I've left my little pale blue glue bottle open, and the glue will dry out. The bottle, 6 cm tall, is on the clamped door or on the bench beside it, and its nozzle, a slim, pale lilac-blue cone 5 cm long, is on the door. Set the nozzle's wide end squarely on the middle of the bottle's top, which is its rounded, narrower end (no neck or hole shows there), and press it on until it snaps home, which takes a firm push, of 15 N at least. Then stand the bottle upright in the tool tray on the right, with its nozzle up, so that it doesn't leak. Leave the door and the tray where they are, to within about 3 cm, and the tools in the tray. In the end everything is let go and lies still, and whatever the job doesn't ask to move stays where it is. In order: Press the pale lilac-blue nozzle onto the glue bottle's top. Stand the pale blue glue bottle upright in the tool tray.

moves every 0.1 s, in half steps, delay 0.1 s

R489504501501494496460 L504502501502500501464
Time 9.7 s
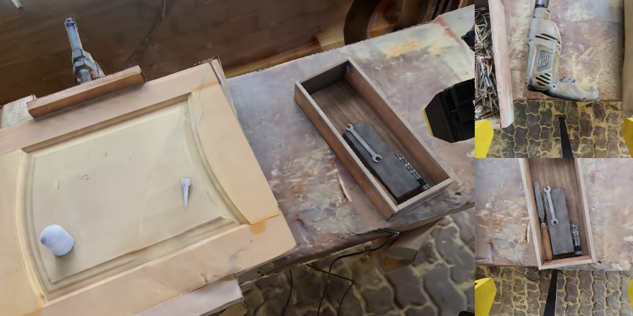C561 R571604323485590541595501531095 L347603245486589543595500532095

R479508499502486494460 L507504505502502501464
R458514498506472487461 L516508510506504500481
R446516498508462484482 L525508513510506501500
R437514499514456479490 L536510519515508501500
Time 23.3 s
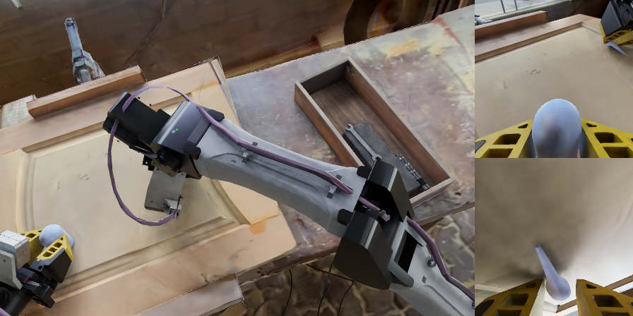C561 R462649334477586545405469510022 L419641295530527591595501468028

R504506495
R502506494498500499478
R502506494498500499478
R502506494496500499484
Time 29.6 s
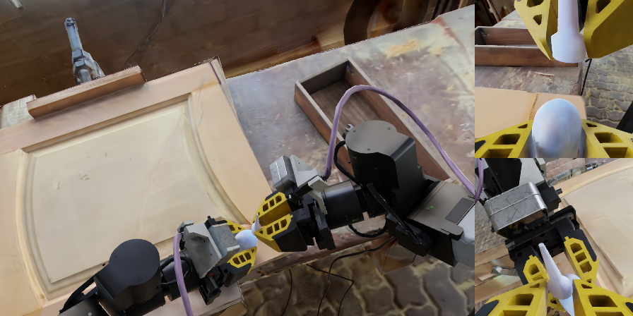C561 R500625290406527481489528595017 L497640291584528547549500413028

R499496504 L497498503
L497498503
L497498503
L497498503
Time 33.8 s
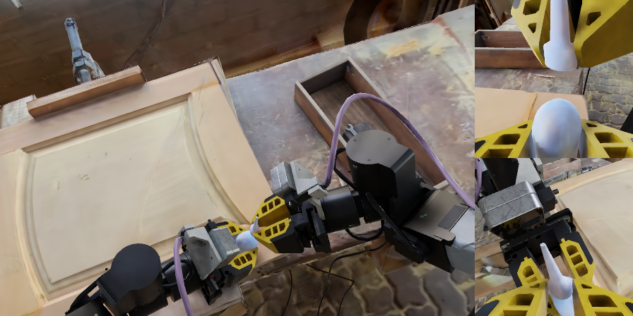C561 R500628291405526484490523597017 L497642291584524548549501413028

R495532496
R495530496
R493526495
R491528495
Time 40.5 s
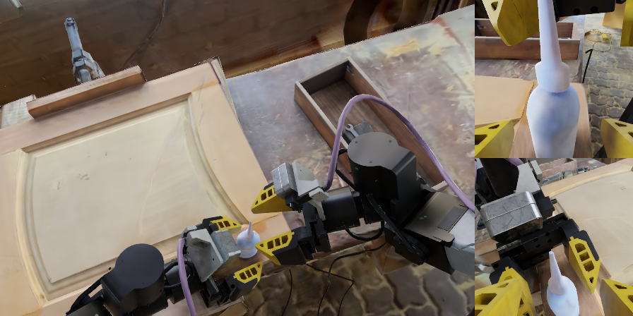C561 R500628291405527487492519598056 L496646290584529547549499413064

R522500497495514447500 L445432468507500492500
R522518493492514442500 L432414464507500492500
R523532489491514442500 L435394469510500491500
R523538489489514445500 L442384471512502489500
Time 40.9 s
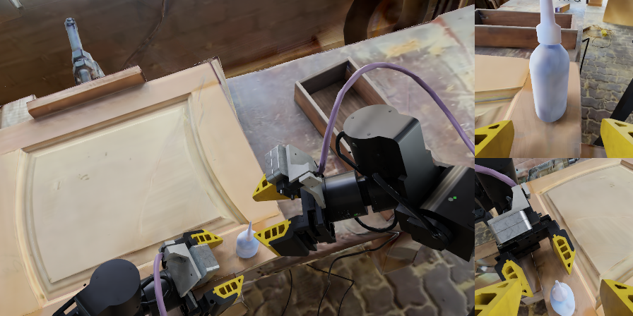C561 R500619292409542493500518598056 L488645284583531547550498413064

R518542491491514448500 L445380470512504489500
R511544493491514448500 L444390466510504491500
R506540494492514449500 L441400463506504494500
R510538495492510461500 L459422473506502494500
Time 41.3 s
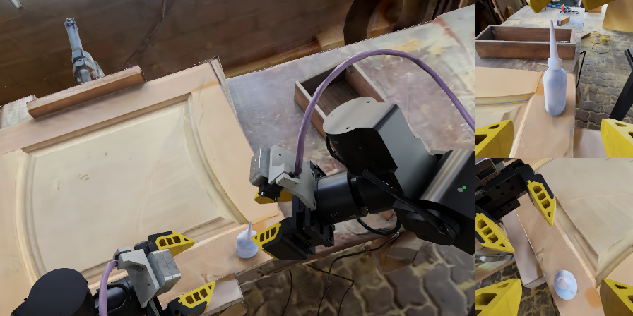C561 R500619291419558497509518598056 L479632280583528548550499413064

R510534497494512462500 L457422470506502494500
R510532495493514459500 L454424469506502496500
R500524494494514458500 L442418461503504497500
R506526496495510466500 L455420472506504494500
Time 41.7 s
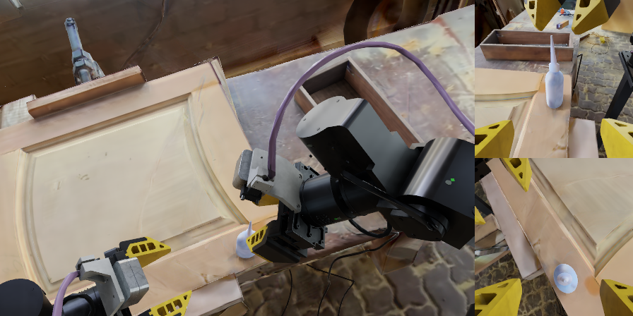C561 R498619290429571501516516597056 L471624276583528548550499413064

R511530498493512464500 L455418470506504494500
R514532496494512462500 L457432466504504495500
R506526494494512462500 L453440465
R509526493495510465500 L456436468504502495500
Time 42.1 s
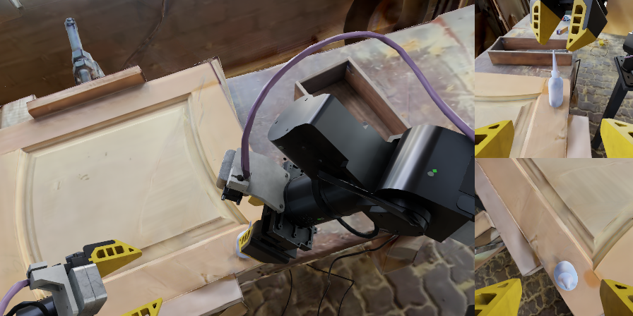C561 R497618290437578503522514597056 L465616273584527548550499413064

R515528494495508471500 L469442474506502496500
R516530497496510469500 L474452476506504496500
R516530497494510468500 L477460479503504497500
R510528495496508469500 L477458481503502497500
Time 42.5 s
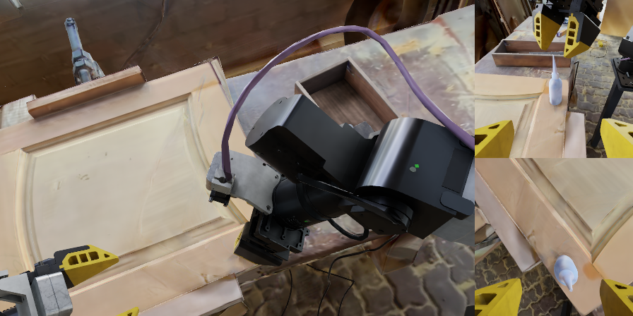C561 R497618290445583505527511596056 L461611270584527548550499413064

R512528496496508469500 L479456480506502496500
R517528495495506471500 L481452481508502494500
R517526495495506473500 L482450483508502494500
R515528494496510463500 L486458487506502494500
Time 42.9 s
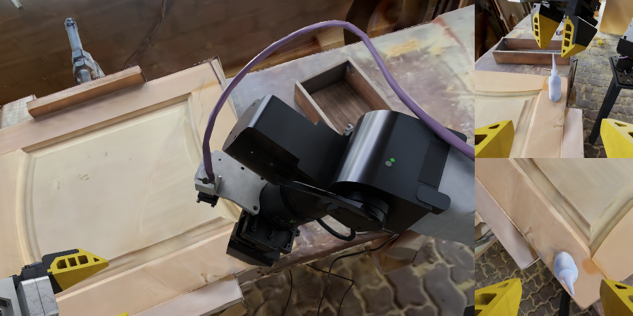C561 R496619290453588507530509595056 L458609269583528548550499413064

R513530494496514450500 L489462488506502494500
R511532493497514448500 L493464491508502494500
R523536493496514450500 L493462491508502494500
R536536493495510460500 L493462491509502493500
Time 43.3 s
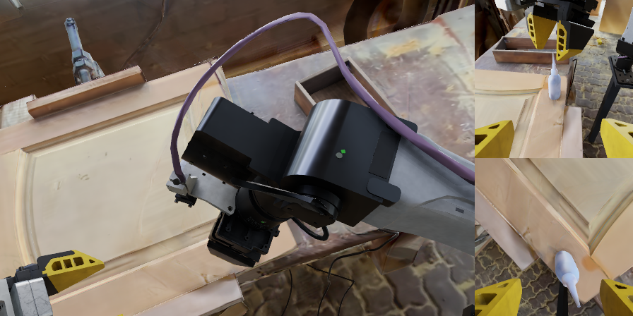C561 R492619290465593508535505594056 L457609268583528547550498413064

R538528494496508469500 L493460491509502493500
R532524494497504478500 L494464494508502494500
R525522496498502482500 L498474495506502496500
R518522496497500484500 L500488500
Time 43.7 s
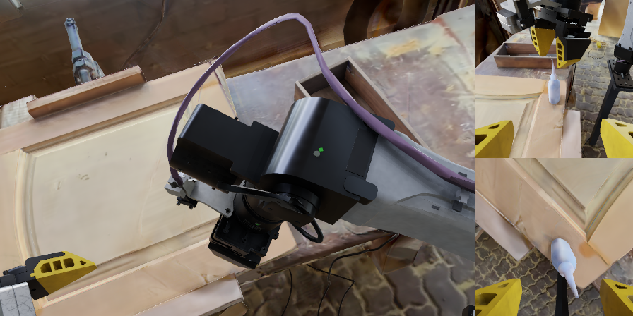C561 R495620290474596509539502592056 L456606267584526547549500413064

R517520495497500484500 L501494503
R514520496496500486500 L501494503
R508514496499500491500 L501494503
R504506499 L501494503
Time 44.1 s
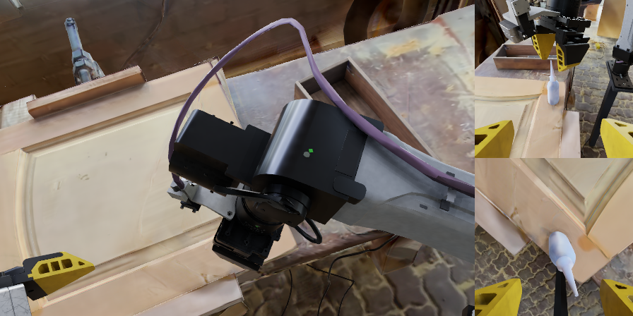C561 R496622289479597508539501592056 L456605267585525547549500413064

L501494503
L501494503
L501496503
L501496503
L501496503
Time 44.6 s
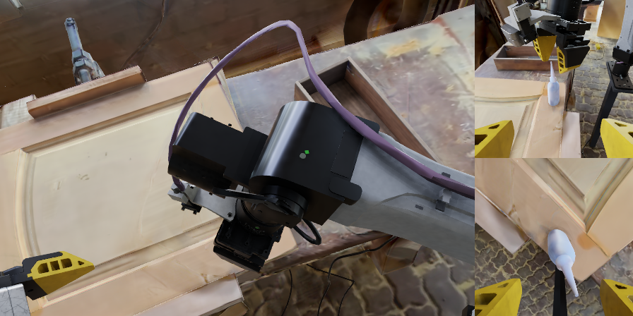C561 R497622289480598508539500592056 L456605267585525547549500413064

hold
hold
L499504502
L499504502
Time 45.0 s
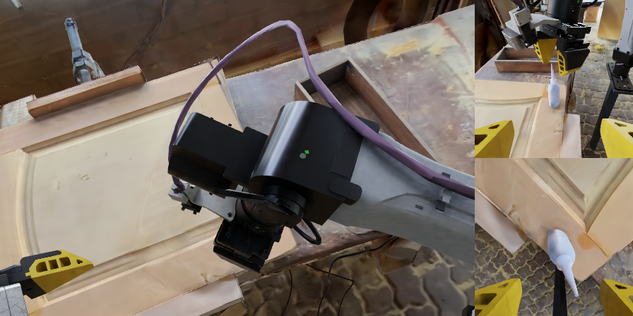C561 R497622289480598508539500592056 L456604267585524547549500413064

L500504500
L500504500
L500504500
L499504502
L500504500
L500504500
L500504500
R503512503492500497482
R506526506487498495482 L500504500
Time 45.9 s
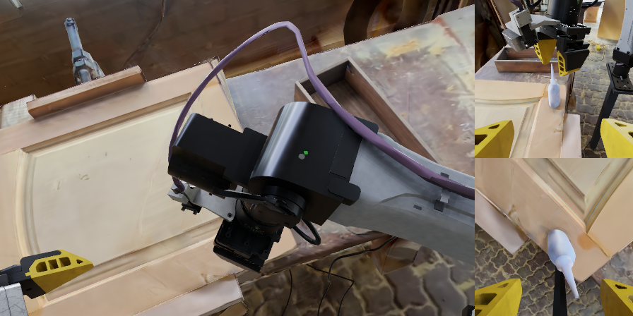C561 R497623289480598508539500592052 L456604267585524547549500413064

R506532506485498495489 L500504500
R504538506487498494500 L500504500
R498536499489496496500 L500504500
R495536496491496497500 L500504500
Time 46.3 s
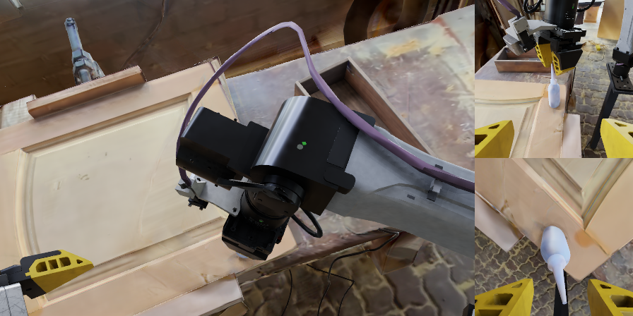C561 R498626291482598505540503592038 L456604267585524547549500413064

R492530497491496497500
R492528499492498497500
R492528499494498500500
R492530497494498498500
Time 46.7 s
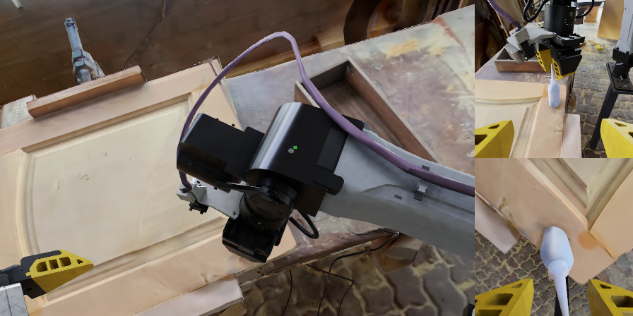C561 R498629290483599502539504592038 L457604267585524547549500413064

R494524498
R492512499
R494510500
R496510499
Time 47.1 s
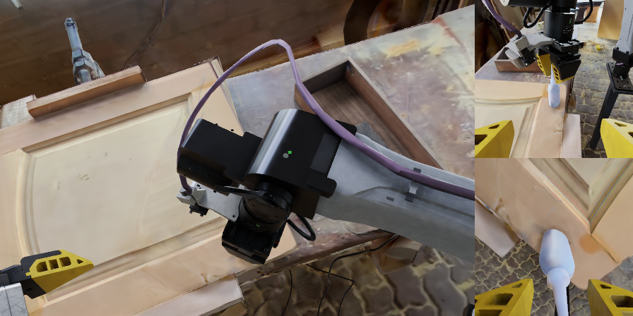C561 R498631290484599502539505592038 L457604267585524547549500413064

R497512497
R497512497
R497510497
R498510499
R500504500
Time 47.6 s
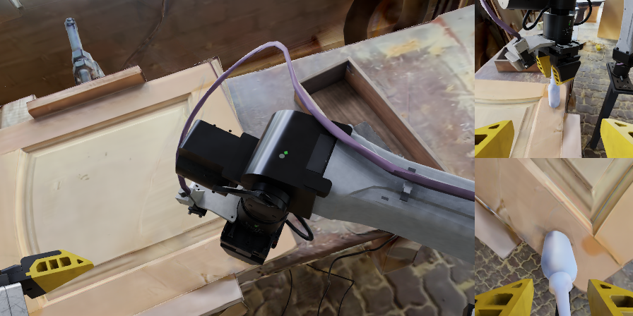C561 R497632290484599501539506592038 L457604267585524547549500413064

hold
hold
hold
hold
R500498500500500500461
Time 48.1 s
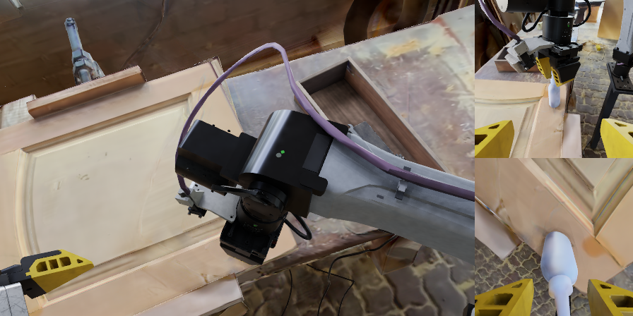C561 R497633290484599500538506592038 L456604267585524547549500413064

R500498500500500500461
R500498500500500500483
R500498500500500500485
R500498500500500500485
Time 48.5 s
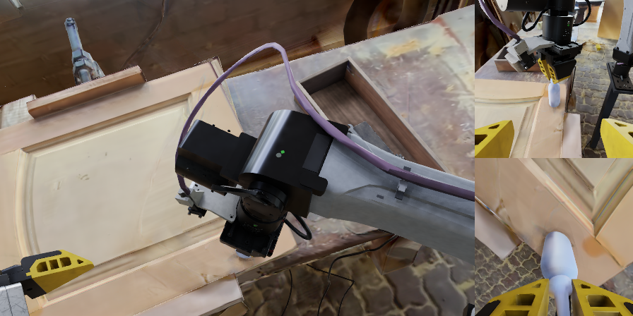C561 R497633290484599500538506592015 L456604267585524547549500413064

R500498500500500500485
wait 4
R501514498499500497490
R504530495496500492490
R512554489491500484490
R517568487488500479490
R518574485487498476490
R524584481486498472490
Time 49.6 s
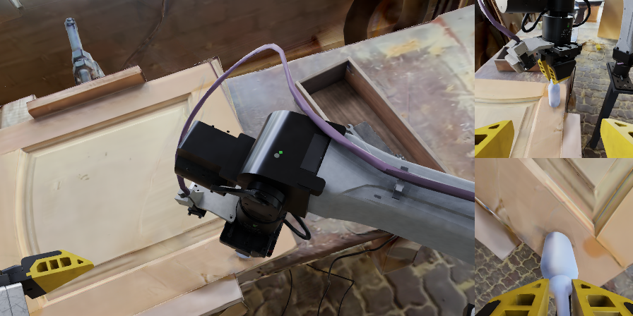C561 R497633290484599499538507592015 L456604267585524547549500413064

R526592479483498469490
R529598478484498467490
R531602479483500464490
R531604479483500464490
R533606480481500464490
R535610478481500462490
R536612476480500459490
R538616475481498457490
R541618474479498457490
R541616474479498457490
R541616474479498457490
R541616474479498457490
R541616474479498457490
R541616474479498457490
R541616474479498457490
R541616474479498457490
R541616474479498457490
R541616474479498457490
R541616474479500457490
R530586481484500467490
R522556486489500477490
R511524493493500489490
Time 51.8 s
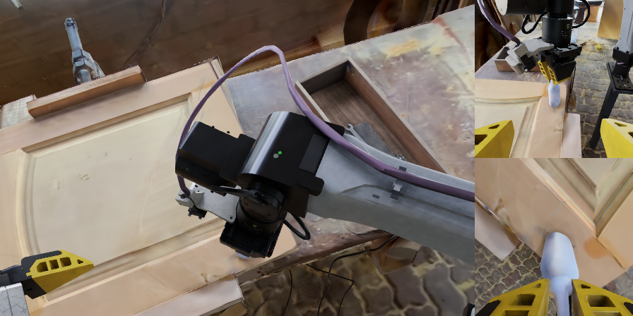C561 R497634290485599499538507592015 L456604267585524547549500413064

R503500499499500497490
R501488498
R501474496
R501462496
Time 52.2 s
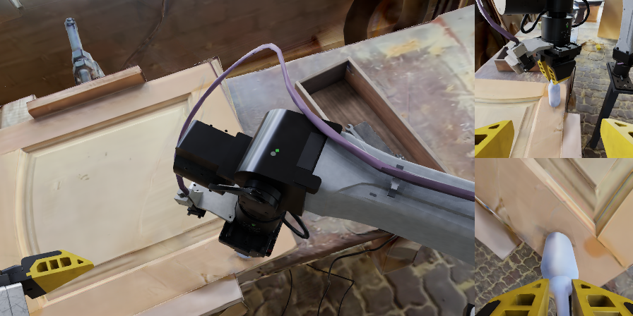C561 R497633290486599498538507592015 L456604267585524547549500413064

R504456495
R506472494
R509490493
R509502493
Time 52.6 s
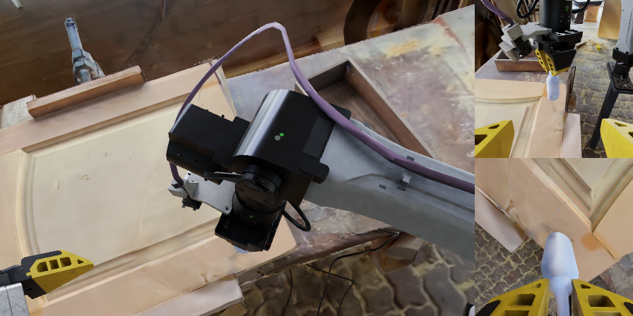C561 R497627290485599499538507592015 L456604267585524547549500413064

R504504495
R501502496
hold
hold
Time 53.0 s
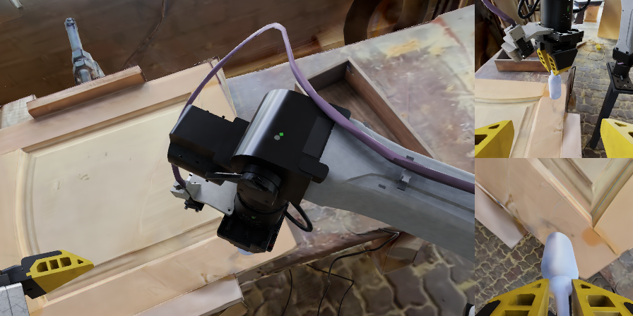C561 R498627290487599498538507592015 L456604267585524547549500413064

R508498507503504503490
R518496517506508506490
R538492537511518510490
R552476556518526517490
R545466554519526519490
R542466561519528517490
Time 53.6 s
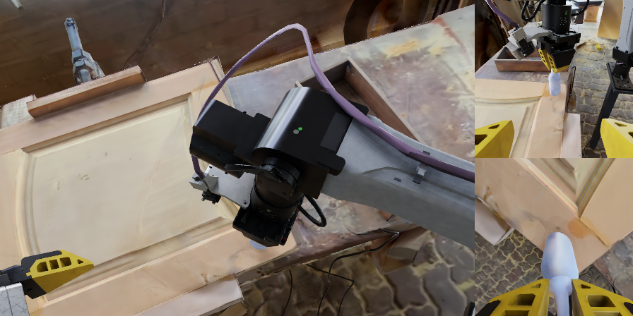C561 R504629294486599500545507589015 L456604267585524547549500413064

R540478567517528512490
R545488573514530509490
R551490579513534506490
R553486580513534506490
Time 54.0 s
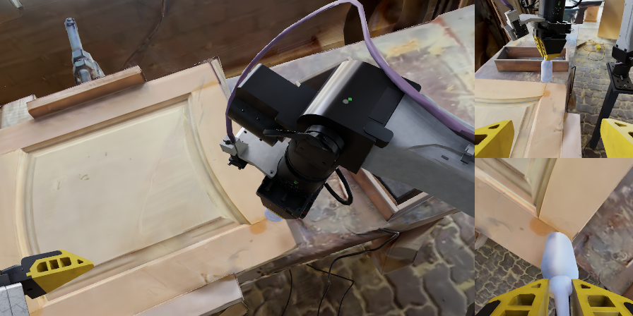C561 R511627304483598506557505582015 L456604267585524547549500413064

R552484577513532505490
R553486578513532505490
R553486578513532505490
R552488577513532505490
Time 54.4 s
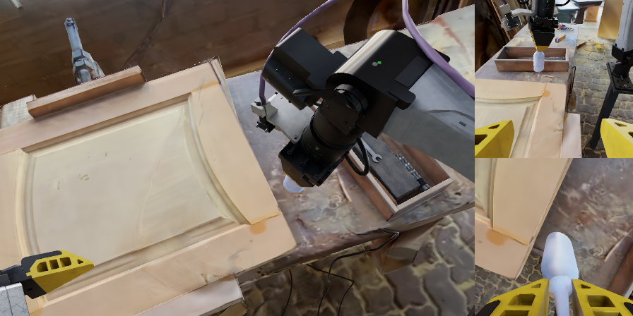C561 R519627316484598511569503572015 L456604267585524547549500413064

R550490581514532503490
R548494582512530502490
R546496586511530499490
R545500590511528499490
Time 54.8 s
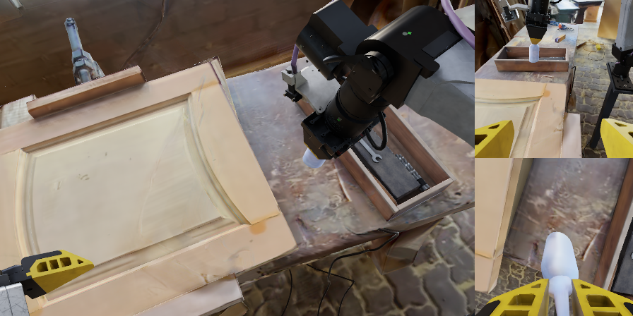C561 R528627326485598516580502561015 L456604267585524547549500413064

R545500590511528499490
R546500588511526499490
R546500588511526498490
R548502589511526498490
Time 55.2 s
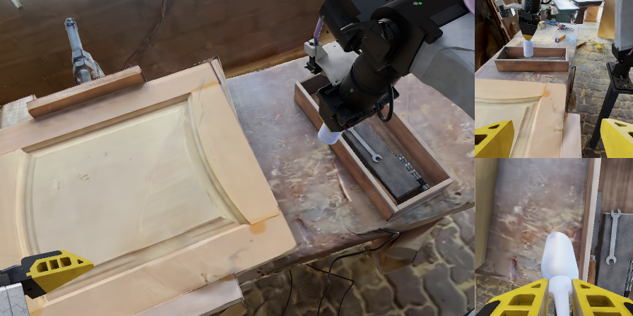C561 R537629340489598519588501548015 L456604267585524547549500413064

R546502586510526497490
R546510586508526496490
R546514586506524496490
R543518572504522495490
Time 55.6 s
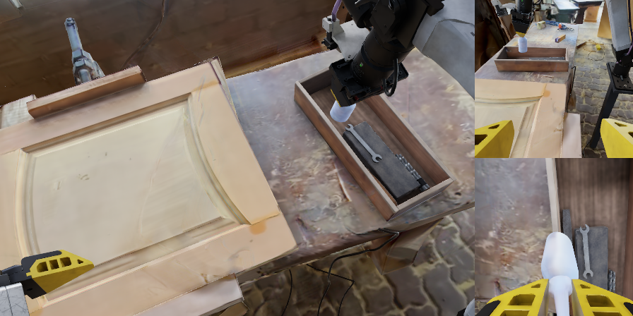C561 R543631352492597521592499539015 L456604267585524547549500413064

R540528569501520496490
R541534565499518496490
R533528556499516496490
R529536546496514494490
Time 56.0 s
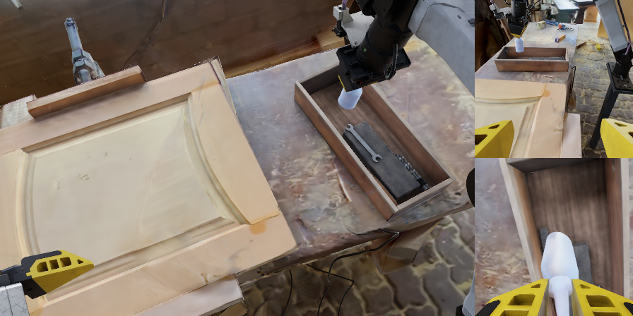C561 R548637363495598520595499531015 L456604267585524547549500413064

R522536533494510494490
R518536527494510494490
R514536520491508495490
R514530513493508495490
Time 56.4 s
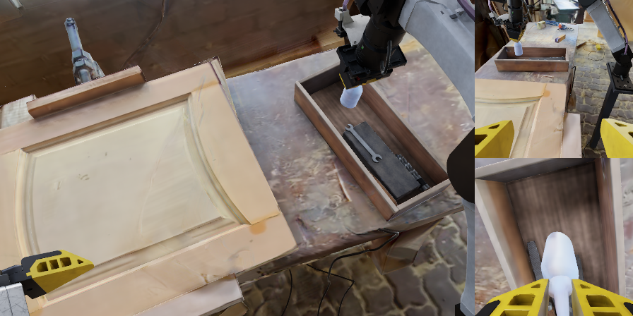C561 R550644368497599516596499528015 L456604267585524547549500413064

R511522510496506494490
R511518506496506494490
R508514507498506495490
R508510507499506496490
